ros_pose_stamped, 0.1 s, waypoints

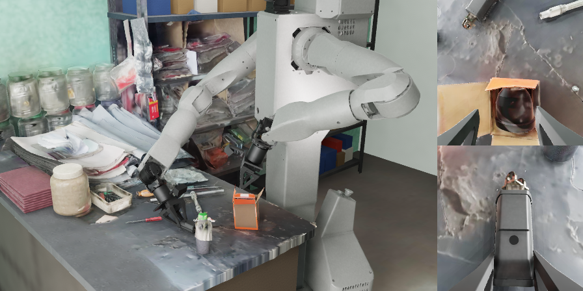R 544 228 21, -37 63 -68, 86 50 0, 34. L 339 279 164, 37 -13 -92, -41 -91 -4, 53. Camera 963 1763 885, -32 -88 -34, -94 34 0
right_pose: {position: {x: 0.5444, y: 0.2281, z: 0.0209}, orientation: {x: -0.457, y: -0.795, z: -0.198, w: 0.345}}
right_gripper: {position: 0.0343}
left_pose: {position: {x: 0.3390, y: 0.2794, z: 0.1642}, orientation: {x: 0.957, y: -0.210, z: 0.200, w: 0.024}}
left_gripper: {position: 0.0529}

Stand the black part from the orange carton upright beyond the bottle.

right_pose: {position: {x: 0.5440, y: 0.2277, z: 0.0208}, orientation: {x: -0.459, y: -0.797, z: -0.192, w: 0.343}}
right_gripper: {position: 0.0513}
left_pose: {position: {x: 0.3274, y: 0.2743, z: 0.1552}, orientation: {x: 0.961, y: -0.201, z: 0.188, w: 0.034}}
left_gripper: {position: 0.0545}
